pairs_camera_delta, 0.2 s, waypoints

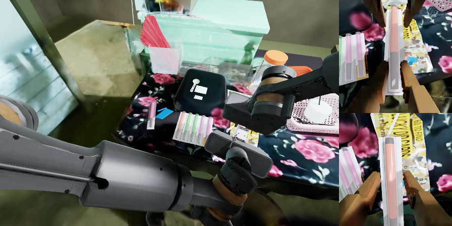R 242 45 542, 17 39 91, 86 39 -33, 26. L 205 92 503, 36 -1 93, 86 39 -33, 12. Base. Head 0 52. Camera 544, 0 -64 -77

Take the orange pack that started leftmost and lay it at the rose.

R: position x=+0 y=+2 z=+3 grip=-1 | L: position x=+0 y=-1 z=+0 rotation rx=-0.1 ry=+0.0 rz=+0.1 grip=-7 | base forward=+0 left=+0 turn_left=-0.1 | head pan=+0.0 tilt=-0.1
